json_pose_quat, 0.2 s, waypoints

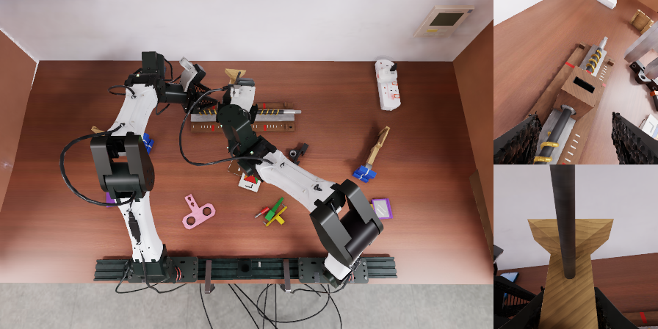R 467 40 249, 97 10 -22, 6 -98 -20, 24. L 507 118 153, 21 -85 -48, -86 -39 32, 51. Camera 38 5 903, 31 0 -95, 0 -100 0
{"right": {"position": [0.467, 0.040, 0.249], "rotation": [0.096, -0.780, 0.039, -0.618], "gripper": 0.024}, "left": {"position": [0.507, 0.118, 0.153], "rotation": [0.382, 0.764, -0.396, 0.337], "gripper": 0.051}}

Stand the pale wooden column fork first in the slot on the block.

{"right": {"position": [0.493, 0.037, 0.213], "rotation": [0.036, -0.817, 0.009, -0.576], "gripper": 0.000}, "left": {"position": [0.516, 0.120, 0.126], "rotation": [0.347, 0.716, -0.478, 0.373], "gripper": 0.052}}
